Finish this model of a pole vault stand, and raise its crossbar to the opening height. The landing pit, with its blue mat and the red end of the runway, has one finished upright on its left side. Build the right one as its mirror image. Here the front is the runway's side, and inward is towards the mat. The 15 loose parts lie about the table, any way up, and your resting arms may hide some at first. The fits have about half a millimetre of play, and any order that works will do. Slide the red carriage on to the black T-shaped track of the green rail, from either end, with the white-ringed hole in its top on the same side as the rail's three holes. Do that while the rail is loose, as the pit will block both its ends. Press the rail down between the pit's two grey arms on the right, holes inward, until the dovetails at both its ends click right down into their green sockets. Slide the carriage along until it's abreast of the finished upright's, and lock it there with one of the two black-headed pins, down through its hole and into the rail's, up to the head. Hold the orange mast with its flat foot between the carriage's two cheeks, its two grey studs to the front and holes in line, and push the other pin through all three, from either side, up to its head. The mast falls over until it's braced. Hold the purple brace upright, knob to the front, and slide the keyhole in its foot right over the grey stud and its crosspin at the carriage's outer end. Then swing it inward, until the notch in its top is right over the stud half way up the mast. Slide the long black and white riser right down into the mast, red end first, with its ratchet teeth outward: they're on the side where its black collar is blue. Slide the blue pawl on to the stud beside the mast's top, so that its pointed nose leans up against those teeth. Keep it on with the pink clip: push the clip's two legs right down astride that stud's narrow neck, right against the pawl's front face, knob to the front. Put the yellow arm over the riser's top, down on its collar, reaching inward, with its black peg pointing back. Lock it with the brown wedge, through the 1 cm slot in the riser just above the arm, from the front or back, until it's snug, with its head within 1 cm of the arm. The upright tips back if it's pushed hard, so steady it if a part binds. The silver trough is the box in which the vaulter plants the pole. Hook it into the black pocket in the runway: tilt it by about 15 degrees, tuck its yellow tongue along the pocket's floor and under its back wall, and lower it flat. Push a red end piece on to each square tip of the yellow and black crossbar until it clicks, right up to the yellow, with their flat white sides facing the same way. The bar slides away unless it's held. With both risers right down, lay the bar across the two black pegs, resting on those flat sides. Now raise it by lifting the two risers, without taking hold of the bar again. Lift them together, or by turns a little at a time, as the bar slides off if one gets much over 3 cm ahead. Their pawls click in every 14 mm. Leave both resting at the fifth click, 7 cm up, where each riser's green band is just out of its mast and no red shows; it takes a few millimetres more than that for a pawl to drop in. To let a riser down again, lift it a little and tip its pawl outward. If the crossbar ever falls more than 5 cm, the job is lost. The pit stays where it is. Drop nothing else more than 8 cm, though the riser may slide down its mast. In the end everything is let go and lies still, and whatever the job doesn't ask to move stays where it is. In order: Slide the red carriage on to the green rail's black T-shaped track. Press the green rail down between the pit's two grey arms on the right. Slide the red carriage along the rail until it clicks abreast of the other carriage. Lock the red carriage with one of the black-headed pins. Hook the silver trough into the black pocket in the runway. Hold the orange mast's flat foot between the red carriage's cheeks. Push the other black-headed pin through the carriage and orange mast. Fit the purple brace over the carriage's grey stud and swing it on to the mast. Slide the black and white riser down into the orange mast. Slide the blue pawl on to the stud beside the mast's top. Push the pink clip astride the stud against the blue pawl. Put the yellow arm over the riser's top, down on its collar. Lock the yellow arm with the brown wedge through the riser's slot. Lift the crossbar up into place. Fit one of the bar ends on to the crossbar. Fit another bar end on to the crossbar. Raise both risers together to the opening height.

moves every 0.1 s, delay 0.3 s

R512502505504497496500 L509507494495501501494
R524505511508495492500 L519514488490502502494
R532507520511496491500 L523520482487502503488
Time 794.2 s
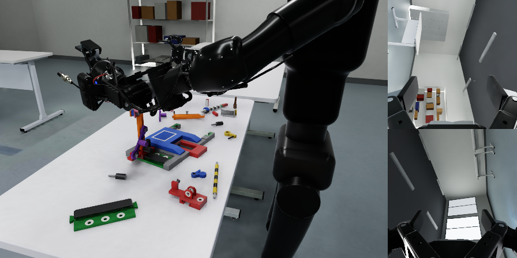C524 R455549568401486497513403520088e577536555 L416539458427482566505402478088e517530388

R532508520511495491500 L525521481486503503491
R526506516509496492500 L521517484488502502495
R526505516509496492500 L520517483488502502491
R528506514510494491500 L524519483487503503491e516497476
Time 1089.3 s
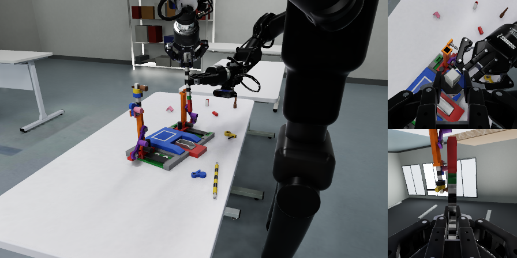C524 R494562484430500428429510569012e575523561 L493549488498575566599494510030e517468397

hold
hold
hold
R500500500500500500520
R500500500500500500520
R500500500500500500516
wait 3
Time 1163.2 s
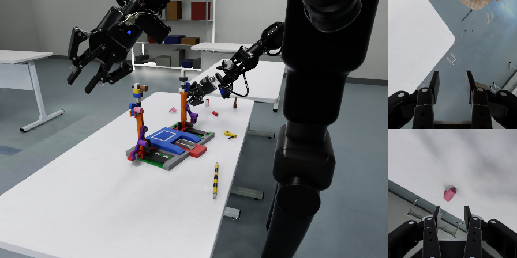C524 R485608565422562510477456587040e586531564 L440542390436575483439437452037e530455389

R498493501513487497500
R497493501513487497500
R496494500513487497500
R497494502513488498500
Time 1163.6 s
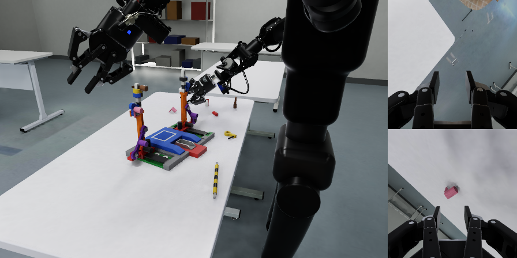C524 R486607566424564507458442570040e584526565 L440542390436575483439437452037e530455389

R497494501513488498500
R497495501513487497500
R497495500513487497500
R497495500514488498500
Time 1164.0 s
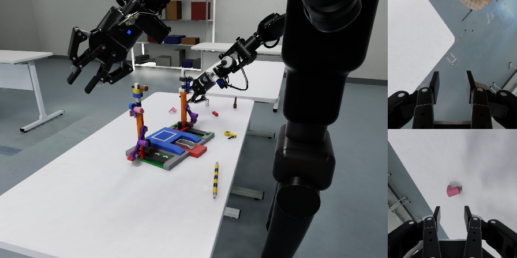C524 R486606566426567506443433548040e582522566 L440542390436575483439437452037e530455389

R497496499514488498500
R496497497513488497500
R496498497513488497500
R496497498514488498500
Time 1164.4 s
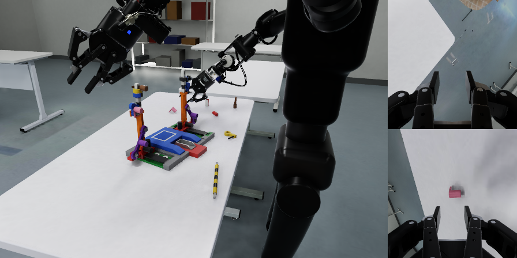C524 R486605567428569506433429522040e579519565 L440542390436575483439437452037e530455389

R497498498514488498500
R497498497514488498500
R497499497514488498500
R497500496514488498500
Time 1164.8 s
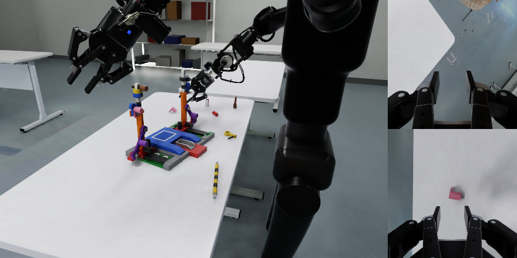C524 R486605568430571509428430495040e576516564 L440542390436575483439437452037e530455389

R497500497514488498500
R497500496514488498500
R497501497515489498500e495500496
R497501496515489498500e495501496
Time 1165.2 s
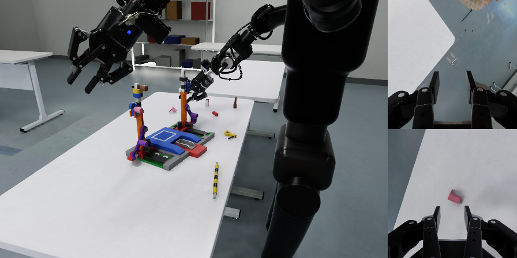C524 R486606568431571512429437468040e573514563 L440542390436575483439437452037e530455389

R499503496514489499500
R499504496514488499500
R498503495514488499500
R497502496514489499500
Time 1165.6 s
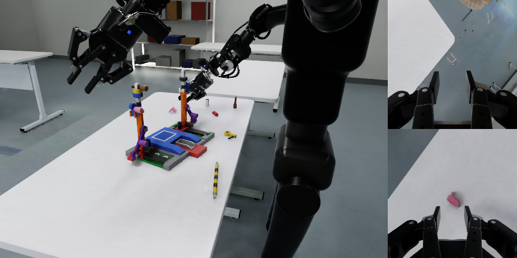C524 R485607569431570518434449444040e571514561 L440542390436575483439437452037e530455389

R497503496515489499500
R497504497515488499500
R498505496514488500500
R497504497514489500500
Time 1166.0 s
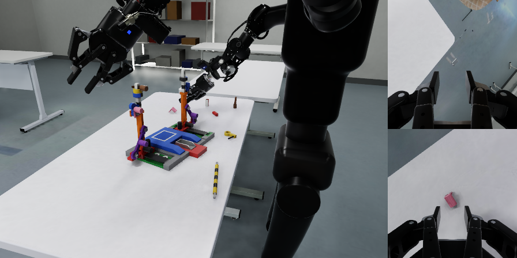C524 R485609569429567522445466424040e568514558 L440542390436575483439437452037e530455389

R499506496515489499500
R498506496515488500500
R499508496513489500500
R500509497512490500500
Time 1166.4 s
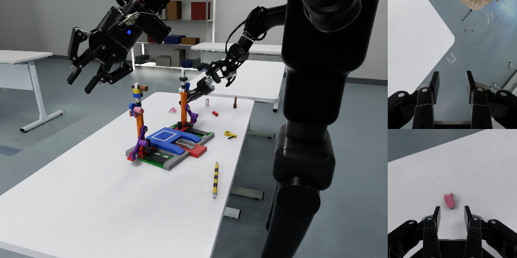C524 R485610569425562525458485410040e565516555 L440542390436575483439437452037e530455389

R500507496508493500500
R500504496502497500500
R499501498
hold
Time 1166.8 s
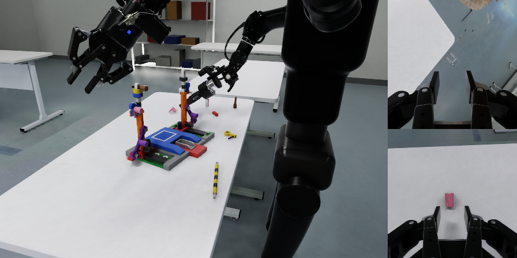C524 R485613569422558524471501404040e563519552 L440542390436575483439437452037e530455389

hold
hold
hold
R498502499500501500493
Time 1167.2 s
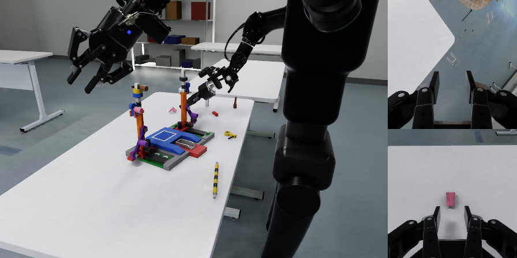C524 R484613568422558524472501404040e563520551 L440542390436575483439437452037e530455389

R495503500500502501493
R495503499
R496504499500501501500
R495505500501502501500
R496505499
R495504498500501501500
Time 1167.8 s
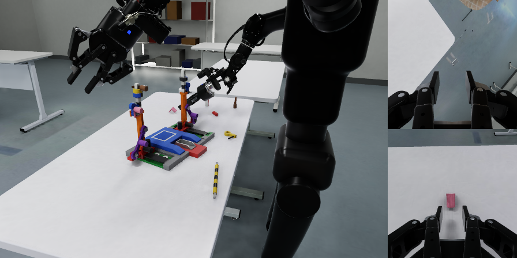C524 R483614569421556526470501405034e563522550 L440542390436575483439437452037e530455389

R494504500500502501500
R496504499
R496504498500502501500e504510499
R495504500e505512498
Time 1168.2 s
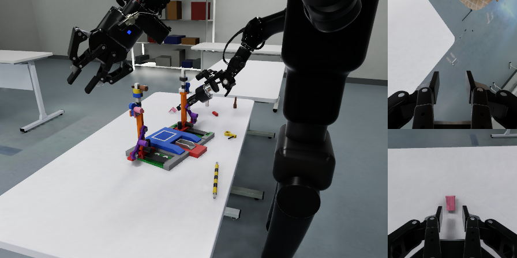C524 R480615569421555528467501406034e563526548 L440542390436575483439437452037e530455389

R498506502
R497504500
R496503499
R496503500
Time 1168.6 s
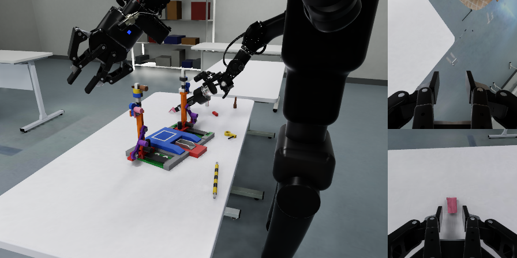C524 R479617570422554530465501406034e564529547 L440542390436575483439437452037e530455389

R496503500
R496503500
R496503500
R496503500
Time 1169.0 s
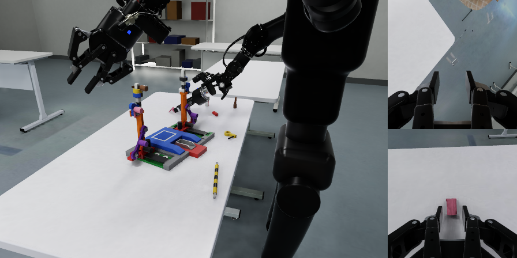C524 R477618570421554530466501406034e564532545 L440542390436575483439437452037e530455389

R496503499
R498502499
R499501499
R500501499
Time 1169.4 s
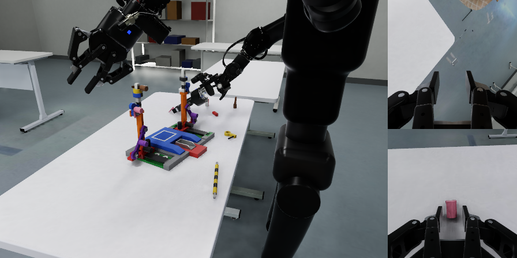C524 R476619571422554530466501406034e564534543 L440542390436575483439437452037e530455389

hold
R500500499500501501466
R499500499500501501466
R500501498500500500481
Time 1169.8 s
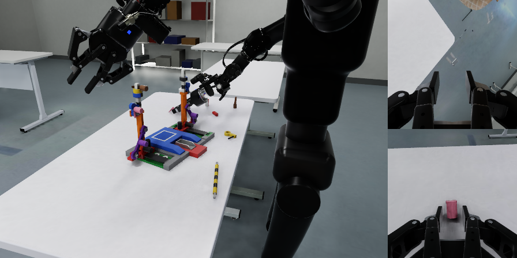C524 R475619570422554530466501406033e564535542 L440542390436575483439437452037e530455389

R501501499500500500485
R501501499500500500485
R501501500500500500485
hold
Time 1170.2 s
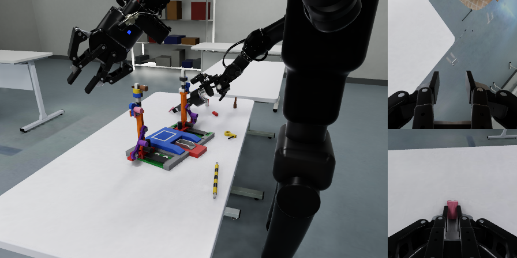C524 R475619570421554530465501406015e564535543 L440542390436575483439437452037e530455389

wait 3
R504488499
R508476497
R513459501499500499490
R519450504499501498490
R525446503498502497490
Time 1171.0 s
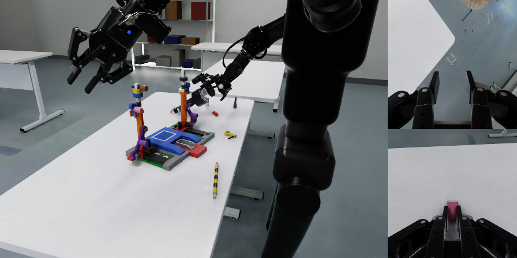C524 R478617568422555529465501406015e564527547 L440542390436575483439437452037e530455389

R527446499496503497490e519441528
R528446495495503496490e526445524
R529448493495504495490
R526449486494503495490
